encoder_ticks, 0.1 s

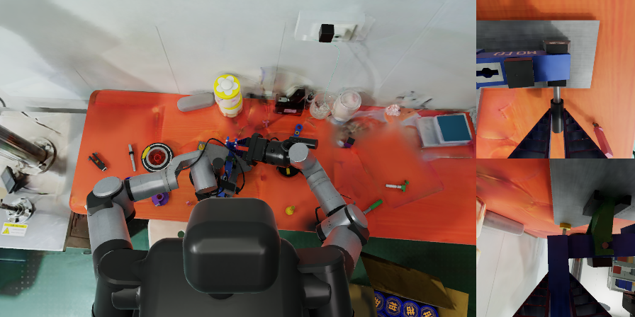R joints -35 -32 30 -70 -106 46 -5, 458 -18 104, 32 81 -49, -94 26 -20, 20. L joints -55 35 -64 -100 53 88 120, 307 80 40, 0 -1 -100, -97 25 0, 15. Camera 41 -34 1244, 31 0 -95, -1 -100 0
1655,1680,2387,1256,843,2568,1996,20,1419,2446,1322,905,2654,3054,3417,15

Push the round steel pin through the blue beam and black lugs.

1655,1680,2387,1256,843,2568,1996,0,1414,2434,1321,909,2652,3056,3413,0
